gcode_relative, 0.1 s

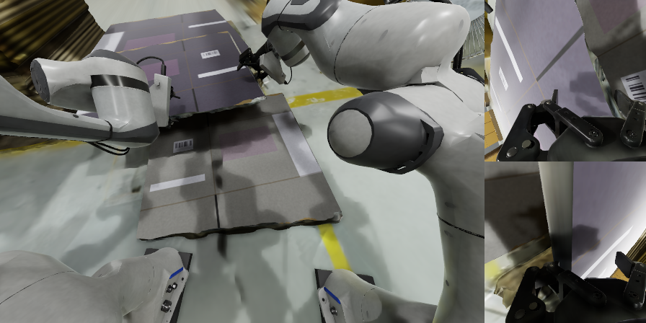R 816 85 244, 22 71 -67, -25 70 67, 88. L 561 339 240, 68 -17 -72, -69 18 -70, 87. Camera 125 10 605, 49 9 -86, 10 -99 -5

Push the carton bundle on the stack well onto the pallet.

T1 G91 G1 X1.3 Y-9.3 Z-0.4
T2 G91 G1 X7.7 Y3.3 Z6.6 A-0.2 B-0.8 C0.4 S87.2
